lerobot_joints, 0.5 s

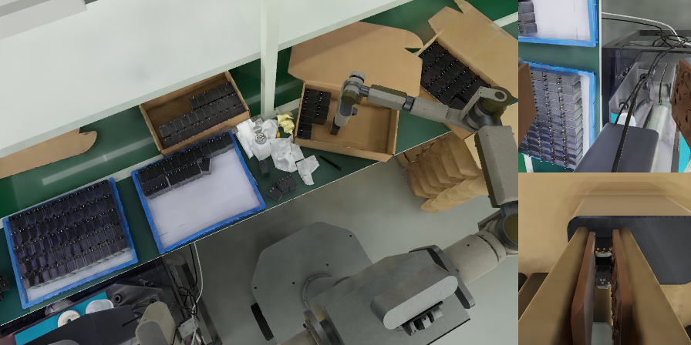R joints -9 61 -68 -96 -83 -11, 604 -336 80, 0 1 -100, -77 64 1, 6. L joints -68 12 -115 55 -123 -136, 217 441 524, 36 -6 -93, -93 6 -37, 58. Camera 195 231 1389, 26 -13 -96, -46 -89 0
{"right_j1.pos": -9.1, "right_j2.pos": 61.1, "right_j3.pos": -68.0, "right_j4.pos": -95.7, "right_j5.pos": -82.9, "right_j6.pos": -11.0, "right_grip.pos": 7, "left_j1.pos": -68.0, "left_j2.pos": 11.9, "left_j3.pos": -115.2, "left_j4.pos": 54.6, "left_j5.pos": -123.0, "left_j6.pos": -136.1, "left_grip.pos": 69}

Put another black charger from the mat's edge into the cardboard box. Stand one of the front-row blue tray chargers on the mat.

{"right_j1.pos": -9.2, "right_j2.pos": 61.3, "right_j3.pos": -67.5, "right_j4.pos": -95.5, "right_j5.pos": -83.0, "right_j6.pos": -11.4, "right_grip.pos": 35, "left_j1.pos": -82.2, "left_j2.pos": 37.5, "left_j3.pos": -110.1, "left_j4.pos": 48.2, "left_j5.pos": -117.9, "left_j6.pos": -147.3, "left_grip.pos": 68}
